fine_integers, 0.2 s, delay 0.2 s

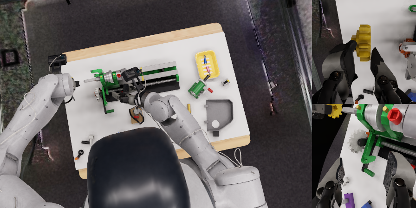R 410 50 158, 50 68 -54, 31 -72 -62, 58. L 483 244 139, 25 5 -97, -3 -100 -6, 17. Camera 155 -49 1361, 14 -3 -99, -20 -98 0
41012,4959,15769,-22487,-1282,-7810,5756,48312,24388,13906,-30657,597,-3821,1747

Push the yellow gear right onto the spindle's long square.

41014,4962,15763,-22486,-1283,-7806,5774,48112,22340,14081,-30713,518,-3547,0
